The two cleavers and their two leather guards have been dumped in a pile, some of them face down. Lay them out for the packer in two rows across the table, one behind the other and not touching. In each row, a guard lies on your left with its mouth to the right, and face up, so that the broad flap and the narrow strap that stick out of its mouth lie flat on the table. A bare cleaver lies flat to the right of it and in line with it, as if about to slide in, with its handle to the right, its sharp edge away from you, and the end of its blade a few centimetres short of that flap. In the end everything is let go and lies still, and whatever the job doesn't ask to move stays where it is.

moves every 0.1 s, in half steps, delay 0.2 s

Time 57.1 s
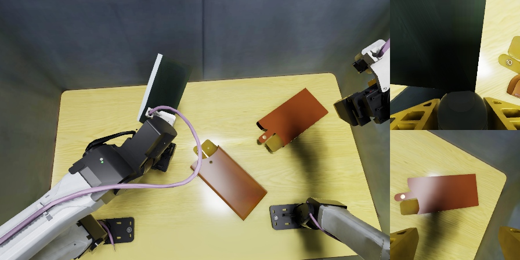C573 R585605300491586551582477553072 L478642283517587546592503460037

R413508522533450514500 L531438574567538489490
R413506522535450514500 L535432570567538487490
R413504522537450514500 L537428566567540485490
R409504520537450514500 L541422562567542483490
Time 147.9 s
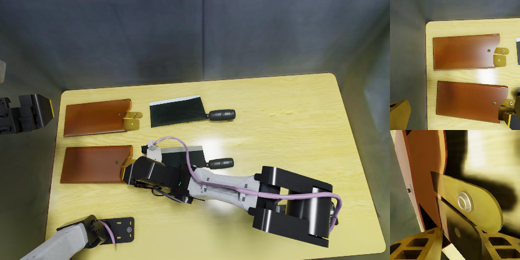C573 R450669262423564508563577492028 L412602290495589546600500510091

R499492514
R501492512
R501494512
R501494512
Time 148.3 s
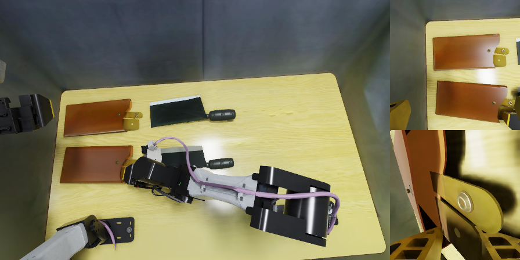C573 R450669262423563508563578492028 L412602290495589546600500510091

R501494514
R501494514
R501494512
R501494512
R501494512
R501494514
R501494512
R497496516
R493498518
R487500521502504502510
R479500525504504502510
R481506525502504500510
R487514525502504498505
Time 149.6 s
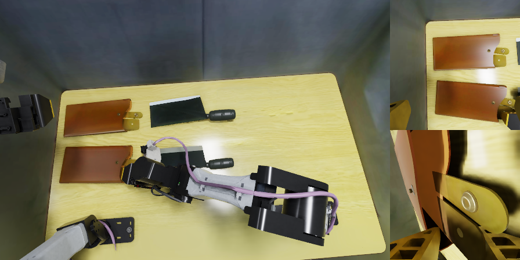C573 R448668263422562509561579493037 L412602290495589546600500510091

R501518522500504490500
R511520521501504484500
R525518517499504476500
R537514516498504468500
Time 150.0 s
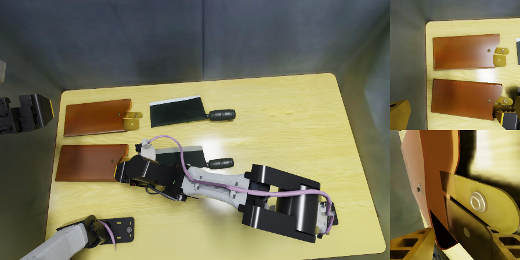C573 R445668264421561509560580493042 L412602290495589546600500510091

R547502514498504464500
R557488513498504464500
R570458511497506470500
R574428511499506476500
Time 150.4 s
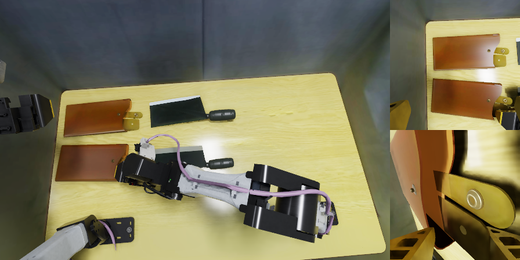C573 R447669263428569507569572492042 L412602290495589546600500510091

R581396518503508484505
R589380524507508488505
R601398531509508488523
R609426533509510484521
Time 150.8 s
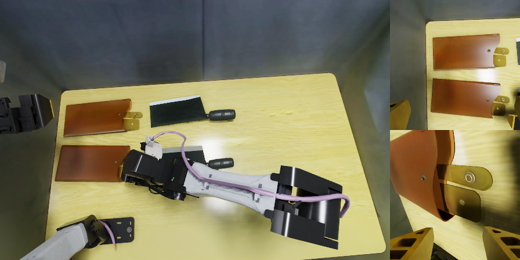C573 R456658263434575507574566490046 L412602290495589546600500510091

R613454533509510478511
R587476524507508480500
R587476524507508482521
R593470526509508482521
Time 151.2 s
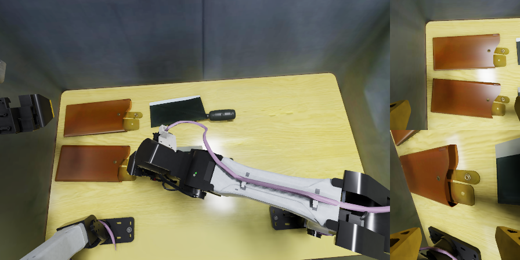C573 R468648267438577511577563490067 L412602290495589546600500510091

R607462533509510482511
R591460530511510486500
R591462528511510486500
R597468525509508484500
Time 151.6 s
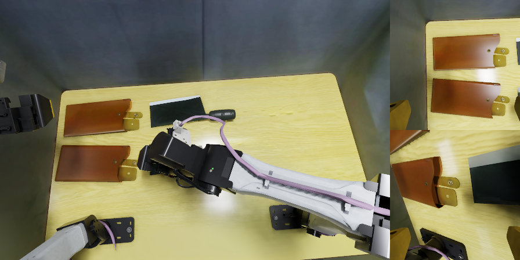C573 R478644270442580514580559489087 L412602290495589546600500510091

R611468529509510480500
R595472526509510484500
R595470522509508484500
R599474521509508482500
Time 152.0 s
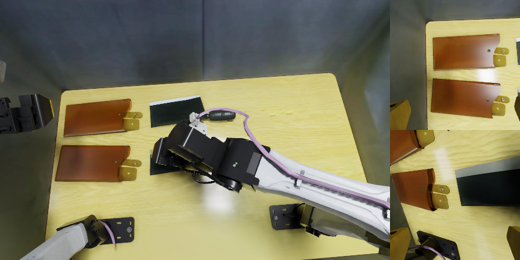C573 R489639274446582519582556487087 L412602290495589546600500510091

R611470525509508478500
R595474520507508482500
R597472519507508482500
R601472517507508482500
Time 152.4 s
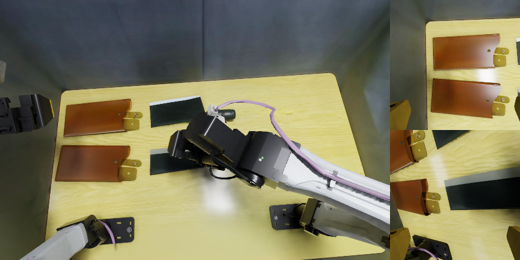C573 R499635278451584522584553486087 L412602290495589546600500510091

R611466521509508480500
R593470516509506482500
R594470512509506482500
R597468515507506482500
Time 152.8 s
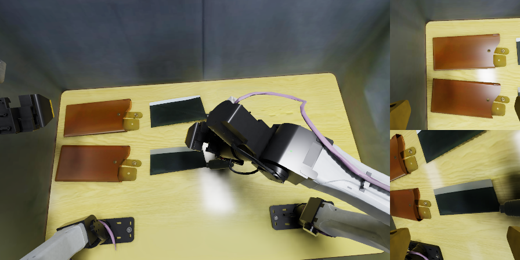C573 R511631281456586526586548484087 L412602290495589546600500510091

R609458521509508482500
R591458514509506486500
R588456510511504486500
R592460510509504484500
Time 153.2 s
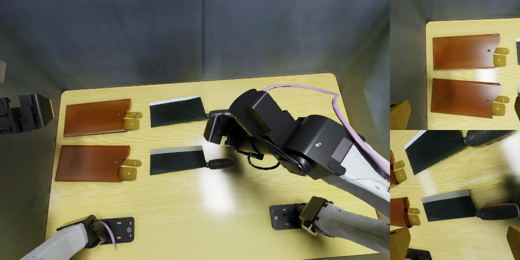C573 R522628285463588529588543482087 L412602290495589546600500510091

R605456517509506482500
R590460510509506484500
R588460504509504484500
R592462502507504484500
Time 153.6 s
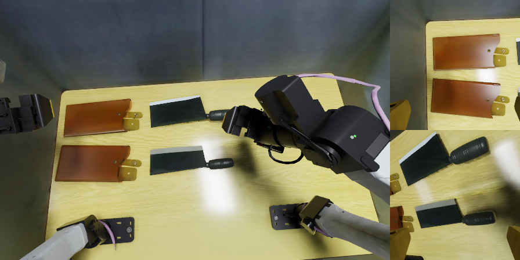C573 R533624289468589533590540480087 L412602290495589546600500510091

R604456509507506482500
R588462504507504486500
R584462498507500486500
R586462496507500484500
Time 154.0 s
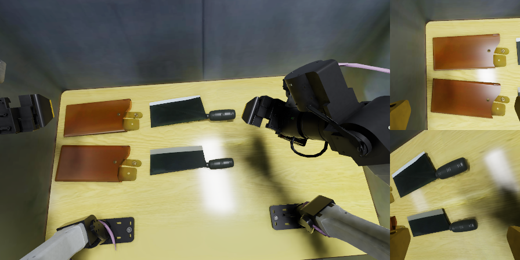C573 R545619293474589536591535477087 L412602290495589546600500510091

R598456501507504484500
R576462496507502486500
R576464492505500486500
R580464492505500486500
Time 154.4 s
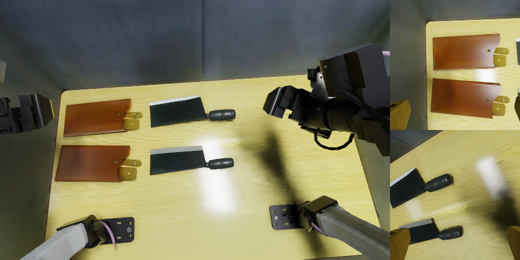C573 R557615296481590540592531475087 L412602290495589546600500510091

R592458498505502486500
R574466493503500488500
R568470493501498486500
R566474493499498486500
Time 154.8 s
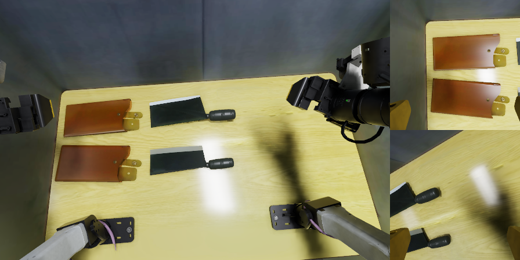C573 R569610299487589544592527472087 L412602290495589546600500510091

R570472495501500488500
R566474493501500488500
R545480486500498490500
R533484486498496492500
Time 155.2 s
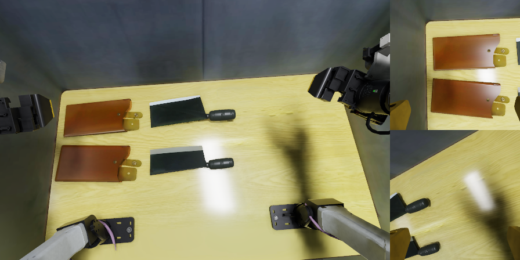C573 R579606302492589546593523471087 L412602290495589546600500510091

R529484485498498494500
R531484487
R527484485500502496500
R523486483
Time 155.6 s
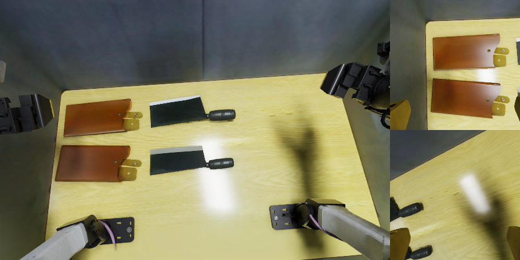C573 R584605303495589546594520472087 L412602290495589546600500510091

R521486483500500496500
R523486485
R521486485498502496500
R517488485
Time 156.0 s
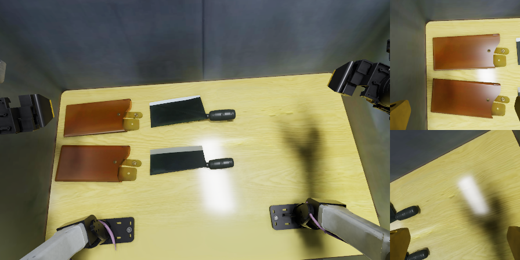C573 R587604304496588547594519472087 L412602290495589546600500510091

R511490482
R509492480
R507492480
R507492480
